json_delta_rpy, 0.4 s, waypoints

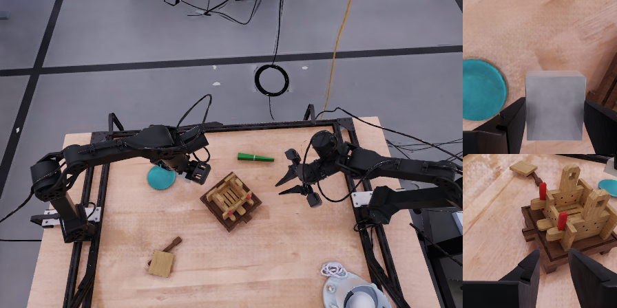R 65 -159 148, -23 84 -49, 95 29 6, 20. L 148 128 126, 11 -10 -99, -48 -88 4, 44. Camera -231 -5 996, 44 -1 -90, -6 -100 -1

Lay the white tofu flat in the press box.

{"right": {"position": {"x": -22.1, "y": -49.4, "z": 24.1}, "rotation": {"roll": 5.1, "pitch": 5.6, "yaw": -25.7}, "grip": 0.23}, "left": {"position": {"x": -61.1, "y": -122.4, "z": 10.9}, "rotation": {"roll": -1.4, "pitch": -1.3, "yaw": -24.1}, "grip": 0.47}}
